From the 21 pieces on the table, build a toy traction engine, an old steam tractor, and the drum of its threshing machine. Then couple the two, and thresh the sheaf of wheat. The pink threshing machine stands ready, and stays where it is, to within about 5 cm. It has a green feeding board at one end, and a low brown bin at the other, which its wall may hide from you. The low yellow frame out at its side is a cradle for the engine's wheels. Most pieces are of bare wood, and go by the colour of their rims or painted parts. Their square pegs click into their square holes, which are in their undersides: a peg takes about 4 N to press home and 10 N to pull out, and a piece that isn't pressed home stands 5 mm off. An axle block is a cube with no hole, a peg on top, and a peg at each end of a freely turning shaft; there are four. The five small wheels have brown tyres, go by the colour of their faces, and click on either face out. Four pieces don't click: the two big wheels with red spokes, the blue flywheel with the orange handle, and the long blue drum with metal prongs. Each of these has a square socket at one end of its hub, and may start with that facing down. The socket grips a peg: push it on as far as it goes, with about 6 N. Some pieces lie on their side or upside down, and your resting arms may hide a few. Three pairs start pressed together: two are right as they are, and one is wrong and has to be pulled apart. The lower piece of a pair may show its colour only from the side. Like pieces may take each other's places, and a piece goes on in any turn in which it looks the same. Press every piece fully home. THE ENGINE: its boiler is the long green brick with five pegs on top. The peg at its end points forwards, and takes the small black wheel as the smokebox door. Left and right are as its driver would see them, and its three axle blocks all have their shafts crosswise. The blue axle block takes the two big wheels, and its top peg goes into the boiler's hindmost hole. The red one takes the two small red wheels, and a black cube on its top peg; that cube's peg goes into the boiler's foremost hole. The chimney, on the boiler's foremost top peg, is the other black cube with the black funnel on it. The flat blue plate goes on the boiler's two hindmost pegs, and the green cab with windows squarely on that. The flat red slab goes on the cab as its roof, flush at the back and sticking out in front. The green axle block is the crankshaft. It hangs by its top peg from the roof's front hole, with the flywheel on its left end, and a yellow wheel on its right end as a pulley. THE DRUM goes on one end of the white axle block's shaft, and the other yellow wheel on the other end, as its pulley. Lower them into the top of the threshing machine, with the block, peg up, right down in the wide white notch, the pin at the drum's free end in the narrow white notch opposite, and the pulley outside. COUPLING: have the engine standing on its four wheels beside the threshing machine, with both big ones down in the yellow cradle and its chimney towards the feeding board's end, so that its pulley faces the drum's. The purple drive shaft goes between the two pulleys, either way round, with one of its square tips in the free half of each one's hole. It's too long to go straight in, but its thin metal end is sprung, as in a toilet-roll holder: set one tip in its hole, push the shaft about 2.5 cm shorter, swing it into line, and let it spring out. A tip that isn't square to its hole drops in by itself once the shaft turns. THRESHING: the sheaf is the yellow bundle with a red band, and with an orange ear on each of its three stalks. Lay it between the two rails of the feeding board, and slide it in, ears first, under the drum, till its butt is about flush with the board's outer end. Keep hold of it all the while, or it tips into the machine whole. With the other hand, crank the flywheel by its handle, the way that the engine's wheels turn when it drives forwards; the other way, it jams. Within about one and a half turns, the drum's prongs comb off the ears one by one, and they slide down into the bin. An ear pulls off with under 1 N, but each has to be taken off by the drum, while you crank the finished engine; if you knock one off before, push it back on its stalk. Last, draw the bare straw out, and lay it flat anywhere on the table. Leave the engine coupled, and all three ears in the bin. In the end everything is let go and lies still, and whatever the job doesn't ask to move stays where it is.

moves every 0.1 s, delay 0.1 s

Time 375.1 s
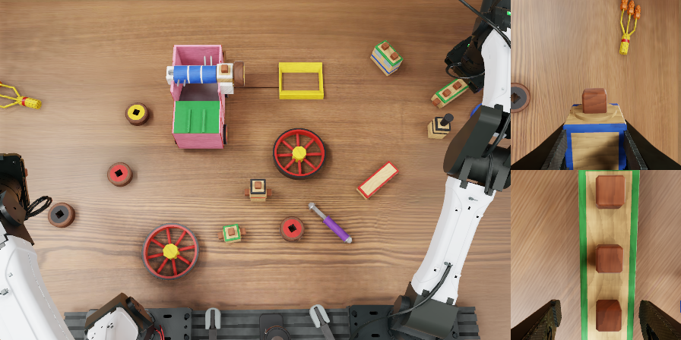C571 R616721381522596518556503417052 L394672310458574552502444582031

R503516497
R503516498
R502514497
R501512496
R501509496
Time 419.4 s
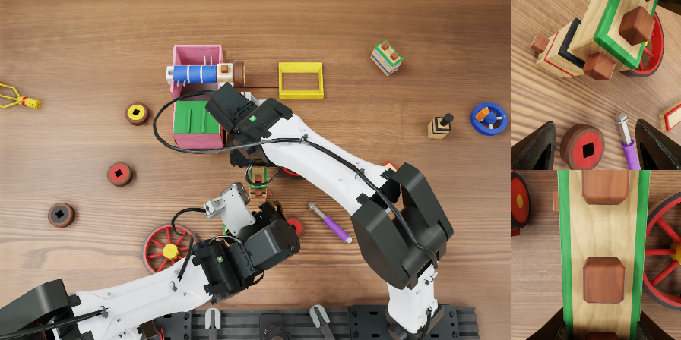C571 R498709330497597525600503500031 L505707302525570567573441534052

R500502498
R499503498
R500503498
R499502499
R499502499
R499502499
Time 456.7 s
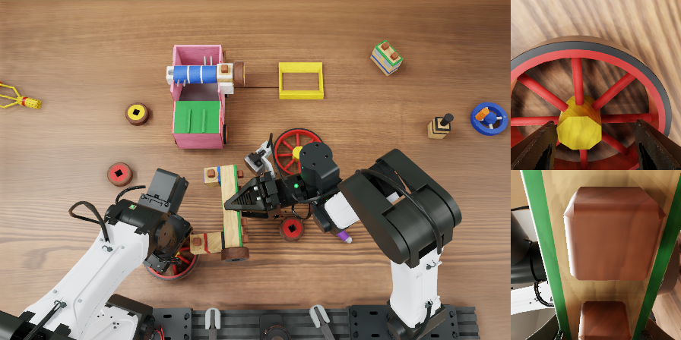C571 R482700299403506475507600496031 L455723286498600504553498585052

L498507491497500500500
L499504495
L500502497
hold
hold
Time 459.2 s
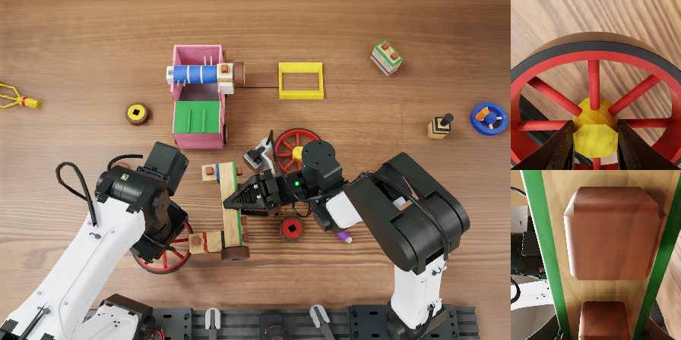C571 R482696299404504473504600499031 L455702286492599492562511578028

R500517502497502497490 L532448535509518487490
R499517502497502497490 L538446533506521486490
R499509503 L541454532503525487490
R499503502 L536469527502525490490
L525481520502520493490
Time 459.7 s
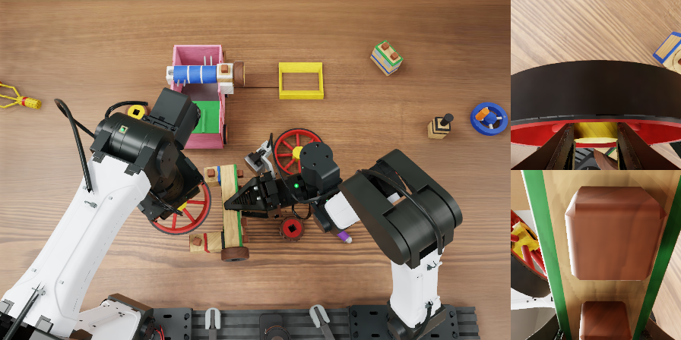C571 R482700299403506475507600497031 L466683299502600499579499561028

L518494513502515495490
L513503509503510496490
L511507507502508497490
R500498499 L508510504501506498490
L506512501499505499490
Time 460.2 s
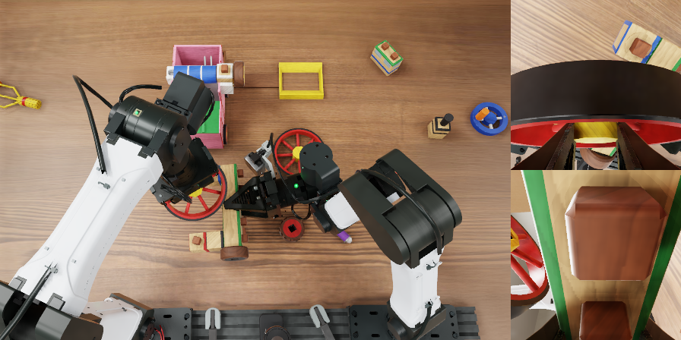C571 R482700299403506476507600497031 L472683304507600501587493549028

L506511501499504500490
L506510501499504500490
L505509501499504500490
L505509502500503499490
L504507501500503499490
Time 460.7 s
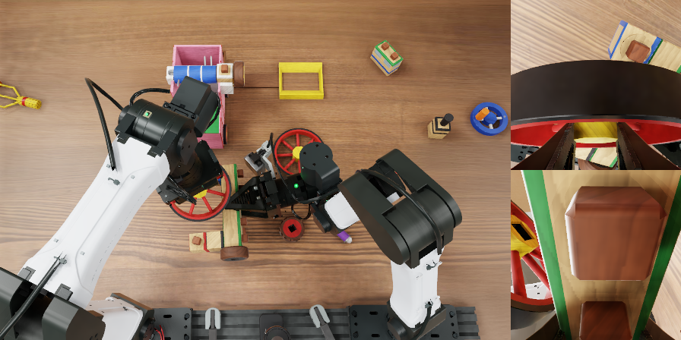C571 R482700299403506476507600496031 L473687305508600500589493546028

L503505500
L503502499
L503501500
L503501500
L503501500
L502501500
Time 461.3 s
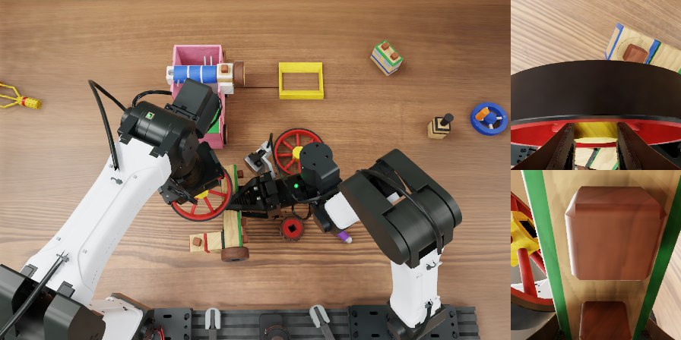C571 R482700299403506475507600496031 L474688305508600500589493545028

hold
hold
hold
R499499505505504500490 L499491501499499500490
R498498509508508499490 L496482500499498500490
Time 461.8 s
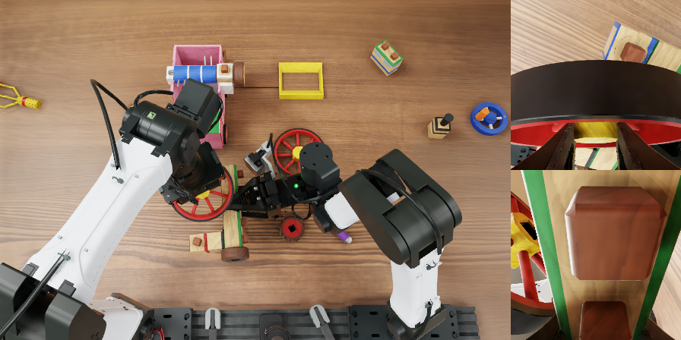C571 R482700299403506475507600496031 L474689305508600500590493544028

R497498512512512498490 L501476505499492495490
R498496514515514498490 L506472511501486490490
R499495511513511499490 L509476513499480487490
R501498506509508499490 L510480512497477485490
R502500502505506499490 L511483511495476485490
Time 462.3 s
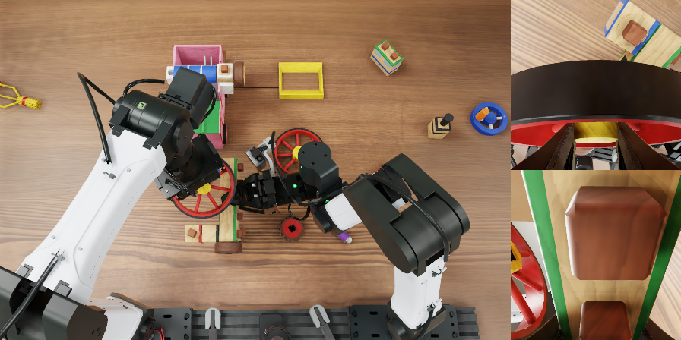C571 R481700303402509485508599506031 L476683305516599497584488552028

R503500500503504499490 L512484511494476484490
R503499499502503499490 L512484512494476484490
R503498499502503499490 L512483513494476484490
R502498500 L512483514494476483490
L512483515493477483490
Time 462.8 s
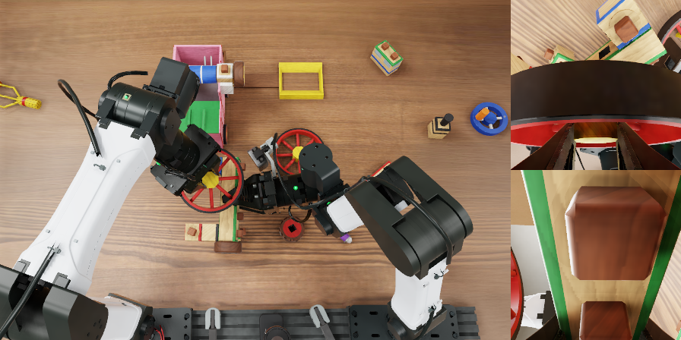C571 R481700303401510488509599509031 L480681308533594495565481574028

L511483514492477483490
L511484514491477483490
L510484514490478482490
L509485513489478482490
L508488512488479482490
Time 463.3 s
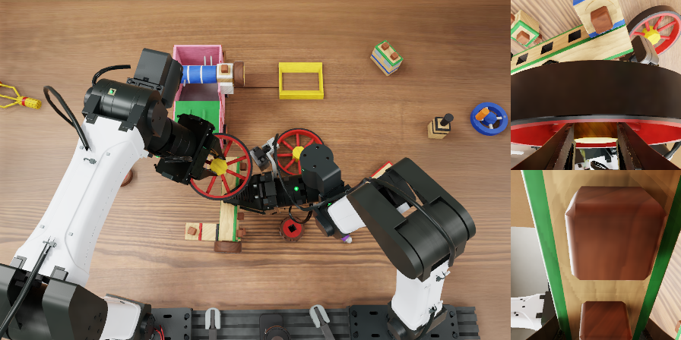C571 R481700303401511489510599509031 L484677313551586498540478589028

L508491510486479482490
L506500506487484485490
L505505504489488489490
L504507502491491492490
L502506502493493494490
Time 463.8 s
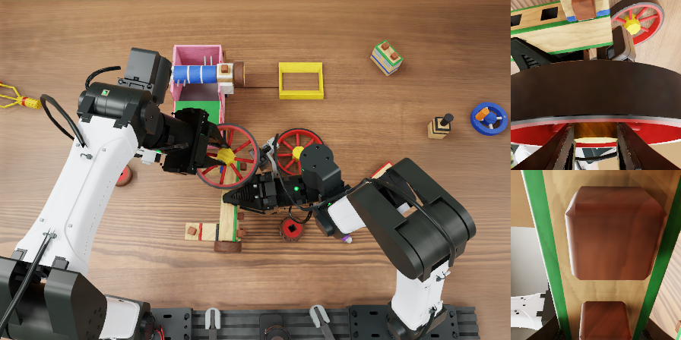C571 R481700303401511489510599509031 L487677318564576501520482596028

L501505502494494495490
L500505502495494495490
L500505502495494495490
L499504502495495496490
L499501501496495496490
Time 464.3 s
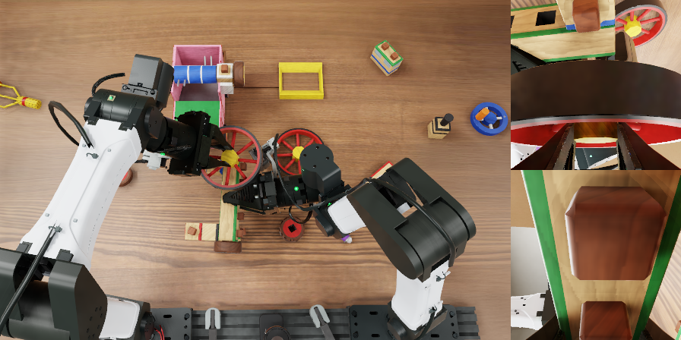C571 R481700303401511489510599509031 L488680318567574501516485598028

L498499502497496497490
L498498501497496497490
L498497501497497497490
L498497501497497498490
L497497501497497498490
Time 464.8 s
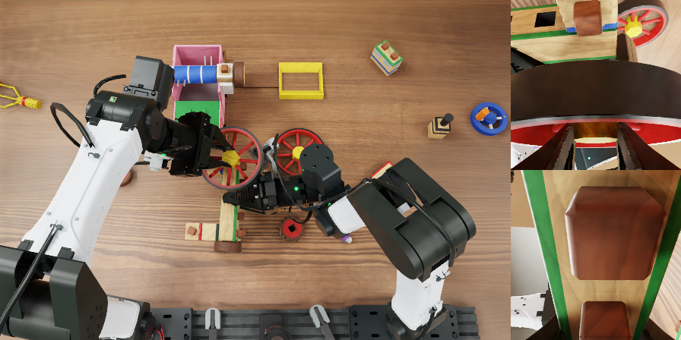C571 R481700303401511489510599509031 L488681318568573501514486598028

L498497501498497498490
L499498500
hold
hold
hold
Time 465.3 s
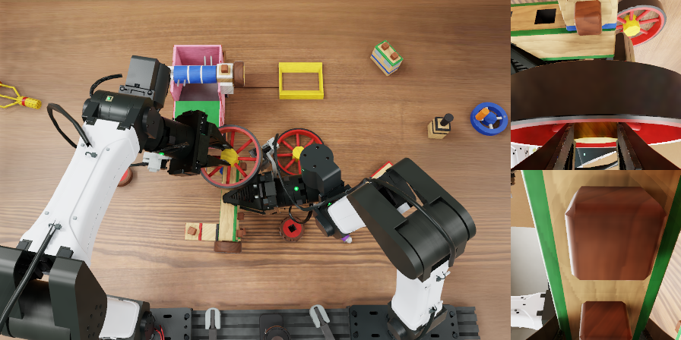C571 R481700303401511489510599509031 L488681319569572501511488599028

hold
L493504500
L488508500
L483510501500501501490
L484510501501503501490
L489508502502504501490
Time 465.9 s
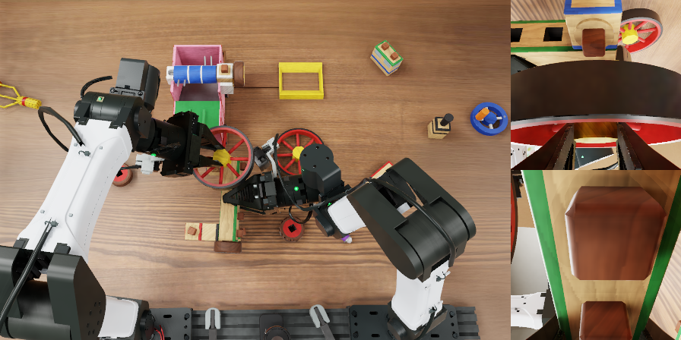C571 R481700303401511489510599509031 L484682319569572502508490599028

L491506502503504501490
L492505501503503501490
L491505502503503501490
L492506501502503501490
L495506501502503501490
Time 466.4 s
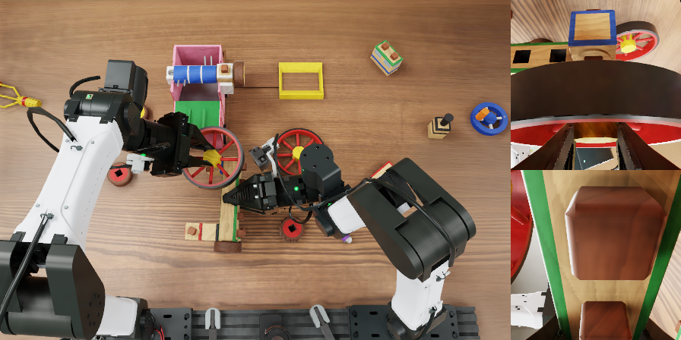C571 R481700303401511489510599509031 L480684320569572502509489599028

L498506502503503500490
L500506501502502500490
L501506500
L501505502
L501504502
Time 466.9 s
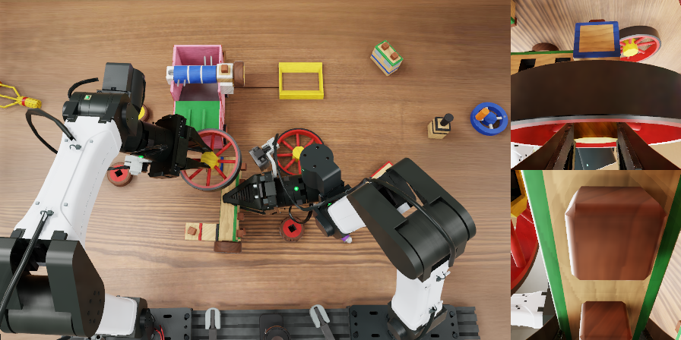C571 R481700303401511489510599509031 L479686319569573501510489599028

L501504501
L501504501
L501504501
L501504501
L502503500
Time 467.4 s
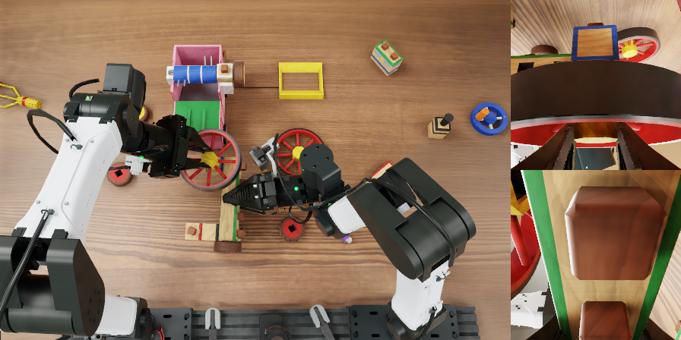C571 R481700303401511489510599509031 L479686320569573501510488599028

L502502500
hold
L502501500
L502501500
L502501500
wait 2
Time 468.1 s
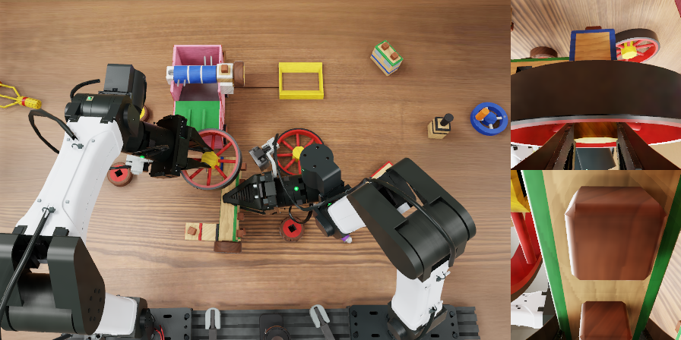C571 R481700303401511489510599509031 L479687320569572502511488599028

L500502500
L499504501
L499504501
L500503500
hold
L500501500
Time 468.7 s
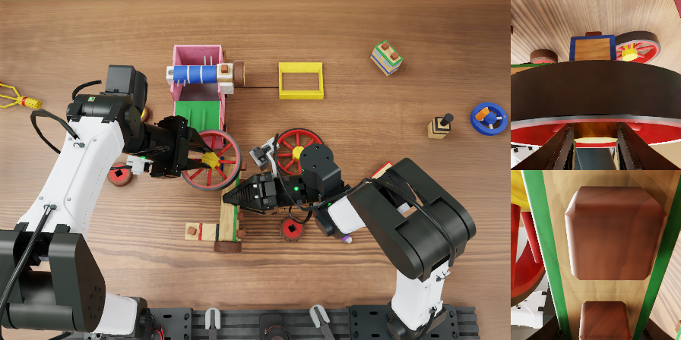C571 R481700303401511489510599509031 L479688320569573501511488599028

hold
L500501500
hold
L500501500
L500501500
L501501500
L501502500
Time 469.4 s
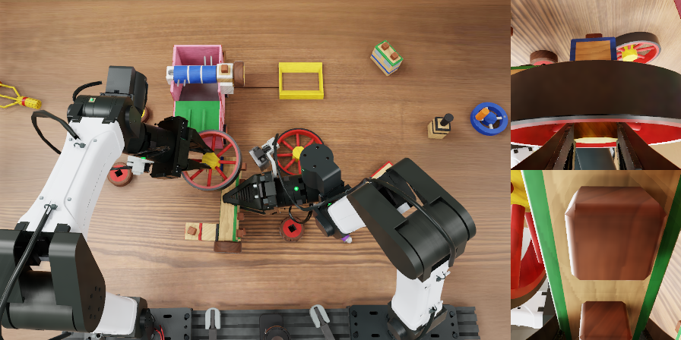C571 R481700303401511490510599509031 L479689320569572502511487599028

hold
hold
L500502500
L500503500
L500503500
L500503500
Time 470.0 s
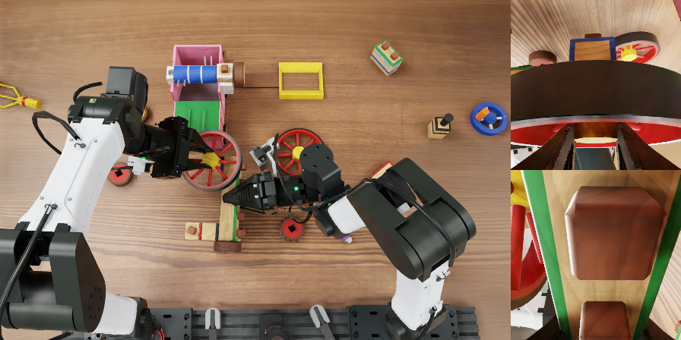C571 R481700303401511490511599508031 L479689320569572502511487599028

L500504500
L500503500
L500503500
L500503500
L500503499
L499503500
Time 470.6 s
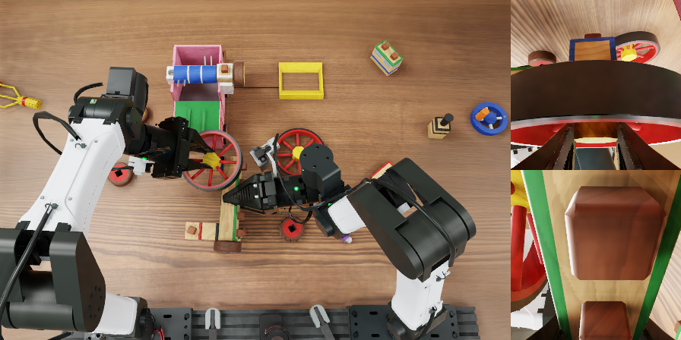C571 R481700303401512490511599508031 L479690320570572502511487598028

hold
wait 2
R498492499505497503490 L497510499498500503490
R496483498509496505490 L495519498497500506490
R495476497513494507490 L492525496495500508490
R494469497517493510490 L489529495494500510490
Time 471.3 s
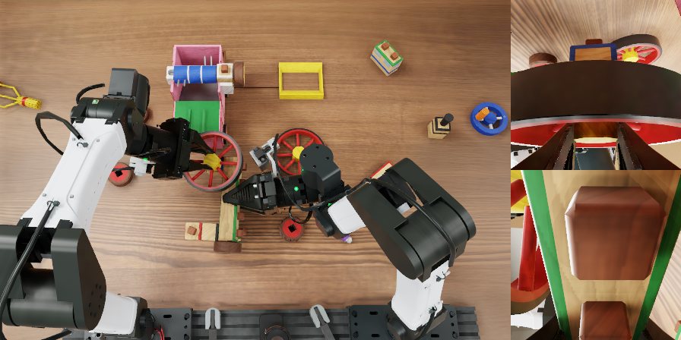C571 R481700303401511490511599508031 L479691320569572501511488599028

R494468497517493510490 L490526495495499510490
R494469497517493509490 L490525495495499509490
R494469497517493509490 L490524494495500509490
R494469497518492510490 L490524494495500510490
R494468497518492510490 L490524494495500510490
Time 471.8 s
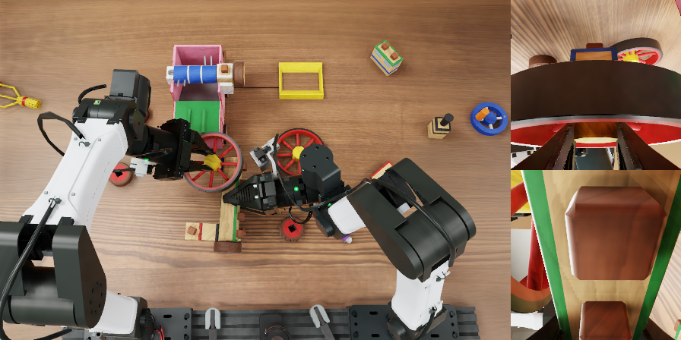C571 R481700303401512490511599508031 L479692321569572501511488599028

R495475498514494508490 L492518496496500508490
R496481498511495506490 L494514497497500506490
R497485499508496504490 L495511498498500504490
R497488499507497504490 L496509498498500503490
R497489499506497504490 L496508498499500503490
R498492499505497503490 L497506499
R499495499503498501490 L498504499499500501490
R499499499501499500490 L499503500499500500490
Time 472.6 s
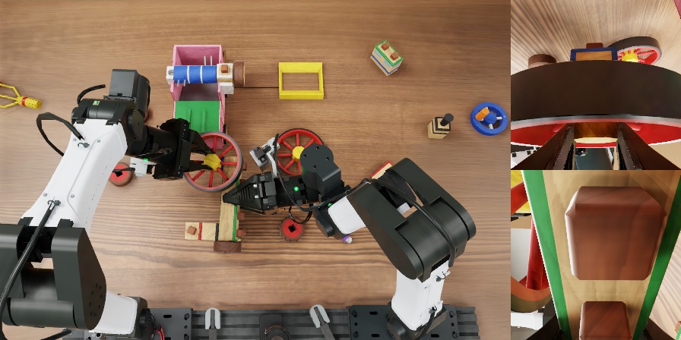C571 R481700303401511490510599509031 L479691321569572502511488599028

R500501499500499500490 L499501500500500500490
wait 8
L500501500500500500523
L500501500500500500523
L500501500500500500519
R500501503
R500501502
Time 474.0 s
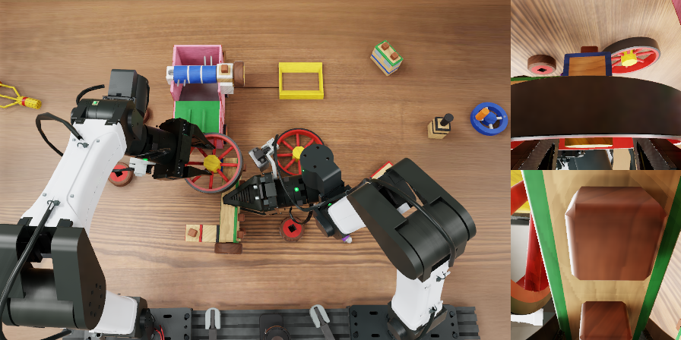C571 R481700302401511488510599510031 L479691321569572502510487599049

R499501502
R500501502 L497493499
R500501502 L493485498
R499501502 L483480501501500503500
R499501505499503499490 L475476507503499506500
R501504505498504498490 L465484517506497512526
R502507503496504498490 L458496520507497517526
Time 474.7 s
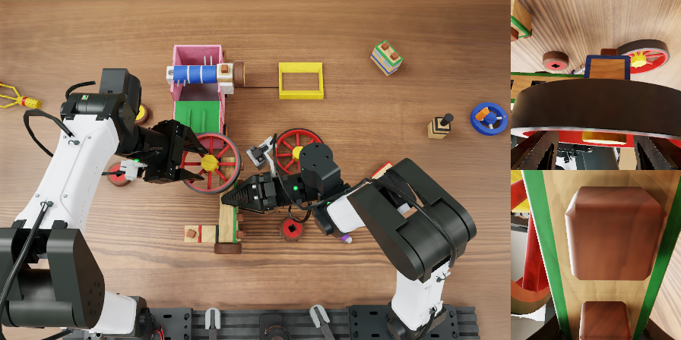C571 R481698302401509486507599513031 L475688318567574498510493599056

R502507502496503498490 L462503518505497517513
R502507500497502498490 L457510517504496520500
R503506497 L451513520504495523500
R503505494 L450513520504493523500
R501499503497494502490 L450514516502494523500
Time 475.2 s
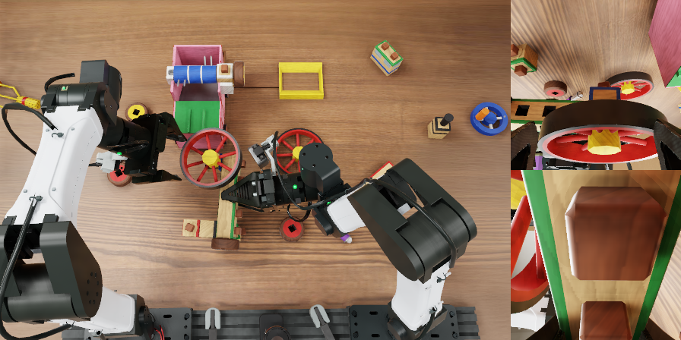C571 R481699304401510490509599511031 L463692322553585500509494599075

R499496513493492503490 L453510514502495522500
R497495517492492504490 L458506513503495519500
R499500516492496502490 L457505513503495519500
R501506509490499499490 L454505512502495520500
R501509506491501497490 L458505511502496518500
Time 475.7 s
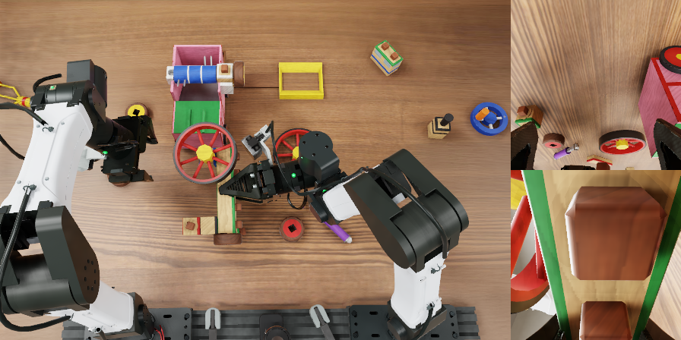C571 R480695305402504479501599512031 L448700323532595501504498600075

R500508509493502497490 L456506510501496519500
R500508510494503497490 L456506509501496519500
R500507511494503498490 L457506508501496518500
R500507509495503498490 L464508506501497515500
R500506506496503498490 L472509503501497512500
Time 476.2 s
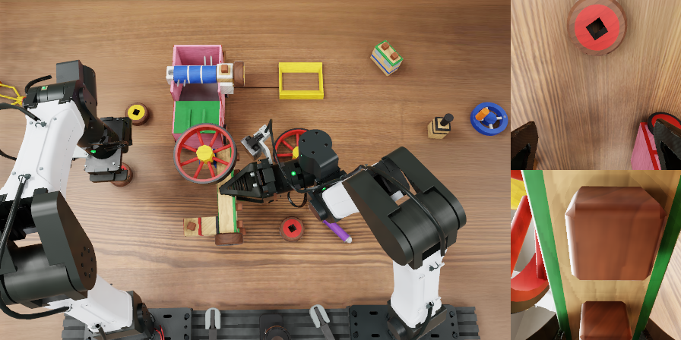C571 R480696306402504478502600507031 L433706326511599500500500600075

R500502504 L479511500499498509500
R499501504 L483510498499498507500
R499500503 L485508500499498505500
R500500502 L486505499500498505500
L487504500500498504500
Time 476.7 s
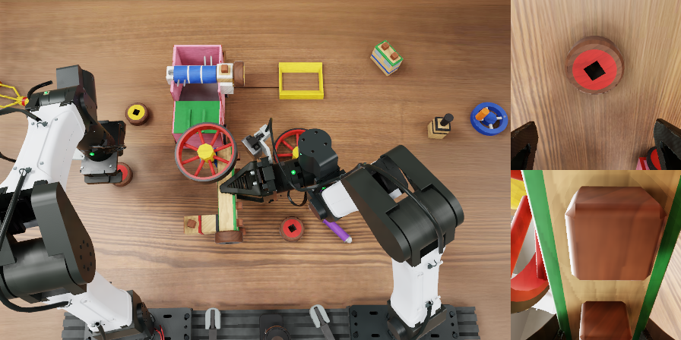C571 R480697307402504479503600505031 L428712326503600500498500600075

L488504500500499504500
L488504501500499504500
L489503500500499504500
L490500500500499503500
L491498500
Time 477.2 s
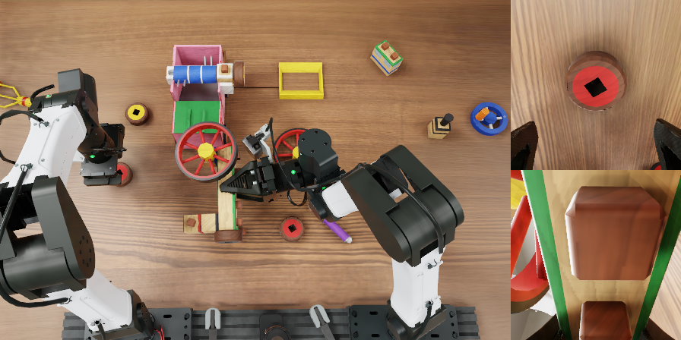C571 R480697307402505480504600505031 L426715326500600499498501600075

L492497501
L493497501
L493497501
L493497501
L494497502
L496497502
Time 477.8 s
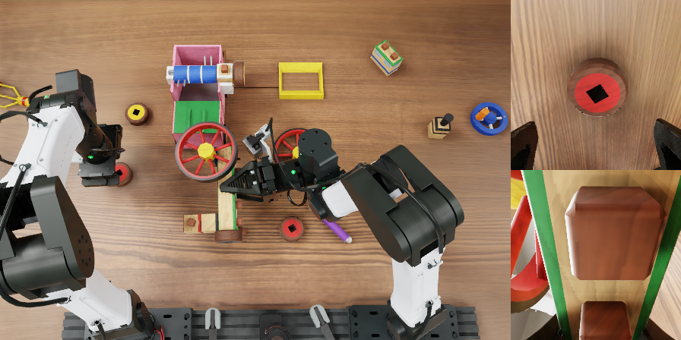C571 R480697307402505480504600505031 L425715325499600499497501600075

L498497502
L499497503
L499497503
L500497503
L500497503
L500497503
L499497503
L500497503
L500498502
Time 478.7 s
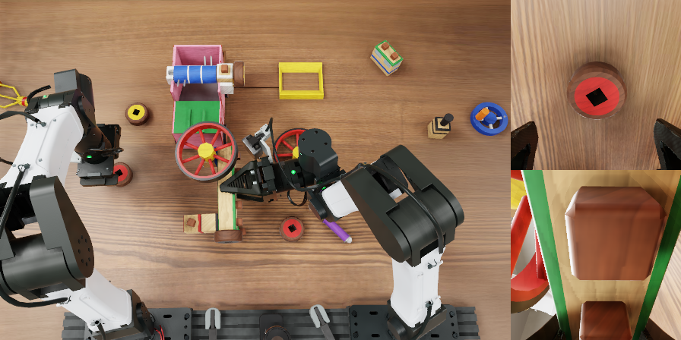C571 R480697307402505480504600505031 L424715326498600499497501600075

hold
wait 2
L500509500
L501518500501499500500
L501518498
L503525488495498499500
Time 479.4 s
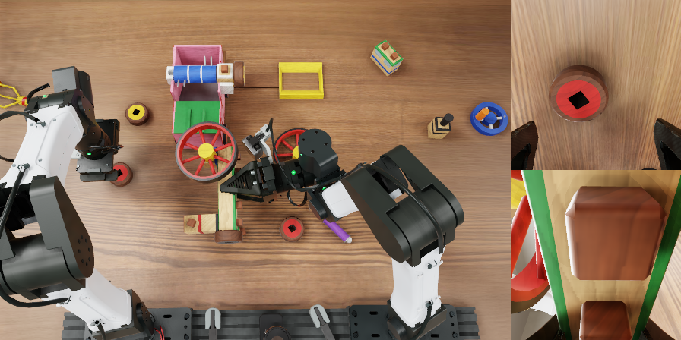C571 R480697307402505480504600505031 L423715329497600504497496600075

L503527487495498498500
L504526487495498498500
L504524486495498498500
L503522487495498499500
L504522487495498498500
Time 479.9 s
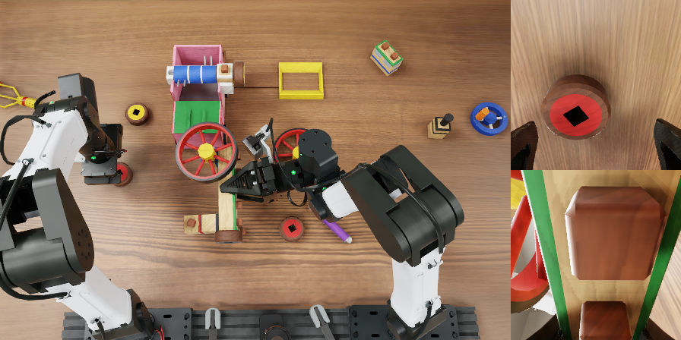C571 R480697307402505480504600505031 L423720329497600504497496600075

L503520487495498498500
L503520487495498499500
L503520487495498499500
L504520487495498499500
L504518486495499498500
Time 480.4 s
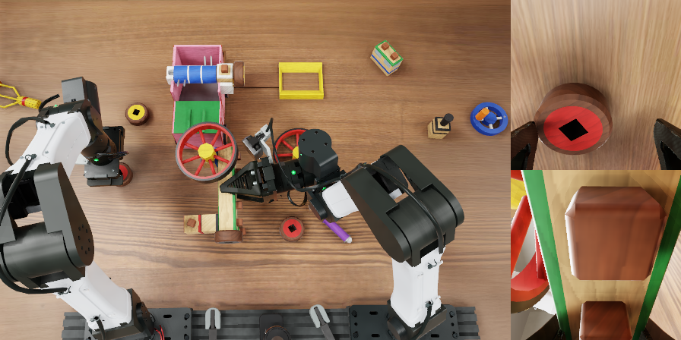C571 R480697307402505480504600505031 L423723329497600504496496600075

L504518486495499498500
L504518486495499498500
L504518486495499498500
L504518486495498498500
L504518486495498498500
L504518486495499498500
L504518486495499498500
L504518486495499498500
L504518486495499498500
L504518486495499498500
L504518486495498498500
L504518486495499498500
L500500500500500500500
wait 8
L502491495498500499500
L503482491497499499500
L503473490497499499500
L503468492499498499500
L501474498
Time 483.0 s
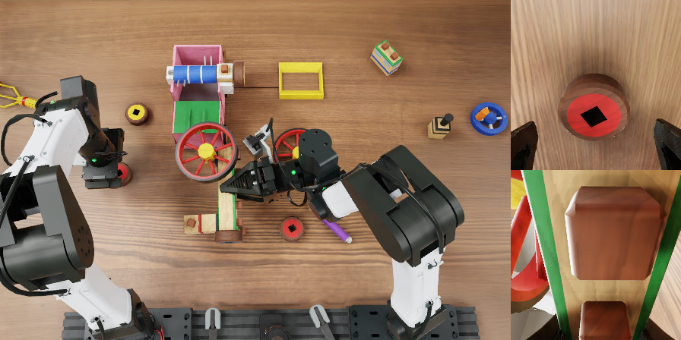C571 R480697307402505480504600505031 L424720326498600498496502600076

L501484501
L501492500
L501493498
L501493498
L501493499
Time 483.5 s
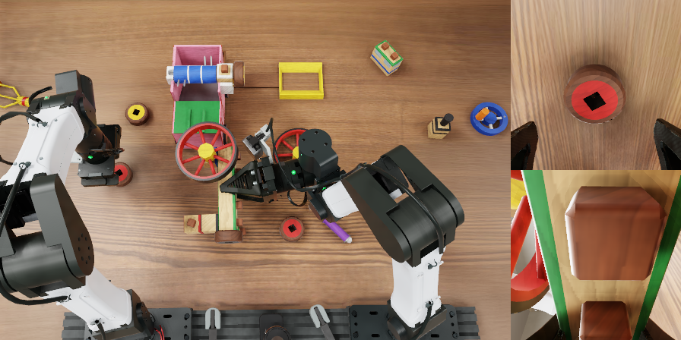C571 R480697307402505480504600505031 L424716326498600499496501600076

L501494500
L501496500
L501498500
hold
hold
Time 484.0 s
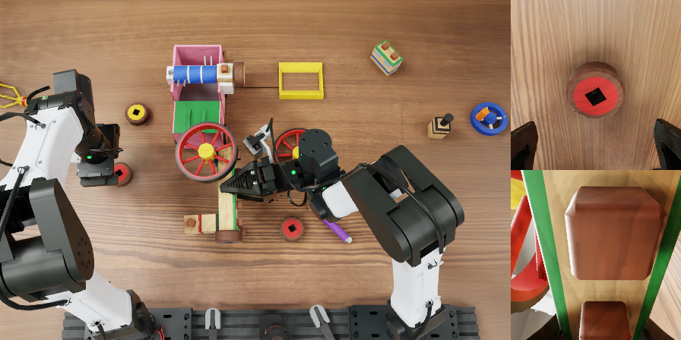C571 R480697307402505480504600505031 L424714326498600500495500600076

hold
L501496501500509500500
L501493501500517500500
L501490502501524501500
L501489502501528501500
L501490502501530501500
L501491502500531500500
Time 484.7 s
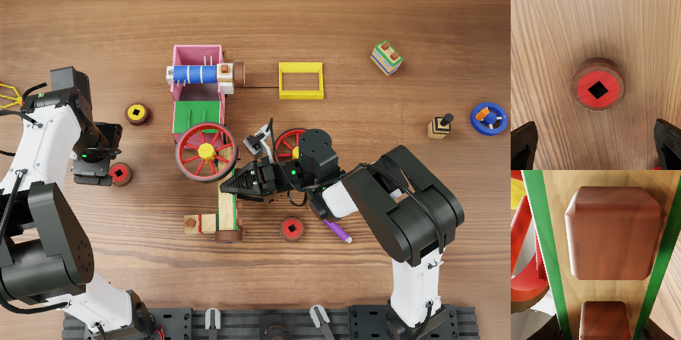C571 R480697307402505480504600505031 L424711325498600500514500599076

L501499502500526500500
L501505503501520500500
L501509502501514500500
L501512500500511500500
L502515497498510500500
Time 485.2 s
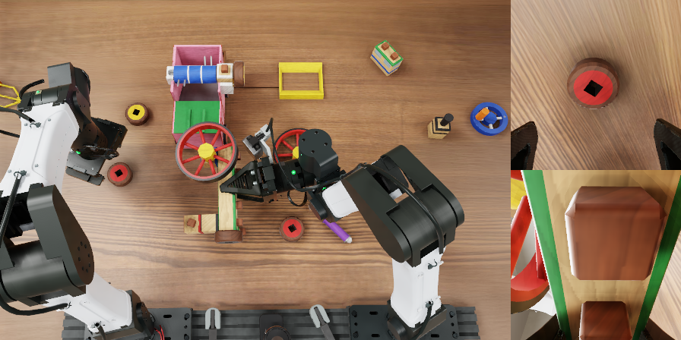C571 R480697307402505480504600505031 L424710326497600502537499593076

L502518494497510500500
L503519493496508500500
L503518491495506499500
L503516491495504499500
L503516491495504499500
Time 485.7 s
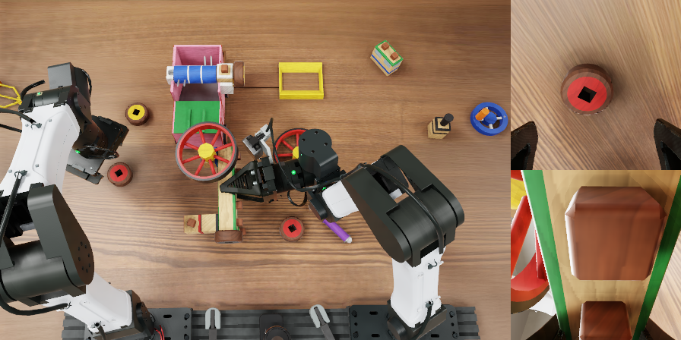C571 R480697307402505480504600505031 L424710328497600505543497590076

L503516491495503499500
L503516491495503499500
L503513493496502499500
L502509496497502499500
L502504499
